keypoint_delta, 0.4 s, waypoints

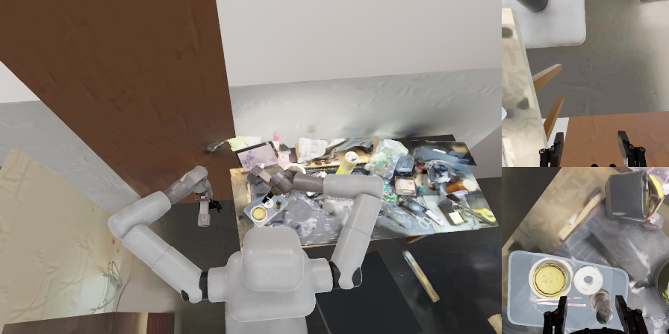R 61 1218 510, -17 97 16, 68 0 73, 61. L -221 1217 438, 0 99 -14, -100 -1 -4, 68. Camera 1344, -2 87 48, 100 2 0

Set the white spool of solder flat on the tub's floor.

R500474499503501505497500499 L500500500504500500495500500
